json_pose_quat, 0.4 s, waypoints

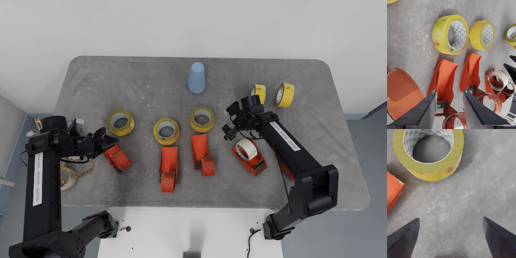R 392 -158 105, 35 33 -88, 68 -73 0, 63. L 268 268 208, 38 -59 -71, 26 -67 70, 26. Camera 0 1 907, 42 -1 -91, 1 -100 1
{"right": {"position": [0.392, -0.158, 0.105], "rotation": [0.091, -0.901, -0.357, -0.229], "gripper": 0.063}, "left": {"position": [0.268, 0.268, 0.208], "rotation": [0.357, 0.903, 0.196, 0.135], "gripper": 0.026}}

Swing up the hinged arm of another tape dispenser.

{"right": {"position": [0.341, -0.198, 0.109], "rotation": [0.103, -0.899, -0.357, -0.233], "gripper": 0.076}, "left": {"position": [0.288, 0.204, 0.210], "rotation": [0.364, 0.912, 0.026, 0.186], "gripper": 0.027}}
